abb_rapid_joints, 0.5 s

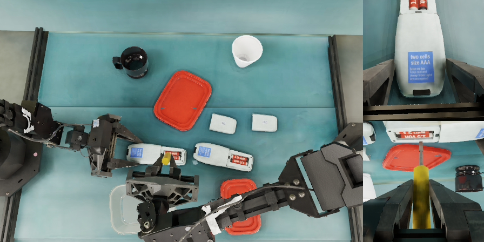R joints 19 48 -31 -44 95 -63, -14 44 89, 74 -5 -67, 7 100 0, 15. L joints 9 11 68 16 -44 -4, 15 126 16, -6 -81 -59, -100 7 1, 52. Camera -144 7 835, 29 1 -96, 2 -100 0
T_ROB_R: MoveAbsJ [18.8,47.6,-31.5,-43.8,95.0,-62.9], vmax, fine, tool0;
T_ROB_R: g_MoveTo 15.3;
T_ROB_L: MoveAbsJ [9.2,10.8,68.4,16.2,-43.5,-3.9], vmax, fine, tool0;
T_ROB_L: g_MoveTo 52.3;

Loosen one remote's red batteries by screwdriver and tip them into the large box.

T_ROB_R: MoveAbsJ [18.6,47.7,-29.2,-44.7,93.1,-61.5], vmax, fine, tool0;
T_ROB_R: g_MoveTo 0.0;
T_ROB_L: MoveAbsJ [9.1,10.9,68.6,16.3,-43.6,-3.9], vmax, fine, tool0;
T_ROB_L: g_MoveTo 12.3;
